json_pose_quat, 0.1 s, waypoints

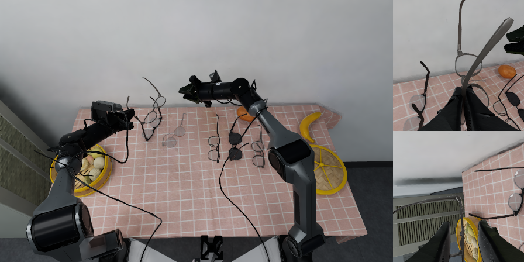R 485 61 276, 35 84 -41, -7 -42 -91, 26. L 389 244 287, 79 -53 -32, -45 -85 29, 3. Camera -121 19 923, 56 0 -83, -1 -100 -1
{"right": {"position": [0.485, 0.061, 0.276], "rotation": [0.526, -0.831, 0.123, -0.132], "gripper": 0.026}, "left": {"position": [0.389, 0.244, 0.287], "rotation": [0.253, 0.806, -0.114, 0.523], "gripper": 0.003}}

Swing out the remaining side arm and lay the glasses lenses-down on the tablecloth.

{"right": {"position": [0.447, 0.047, 0.325], "rotation": [0.526, -0.830, 0.088, -0.161]}, "left": {"position": [0.416, 0.271, 0.283], "rotation": [0.119, 0.828, -0.095, 0.540], "gripper": 0.000}}
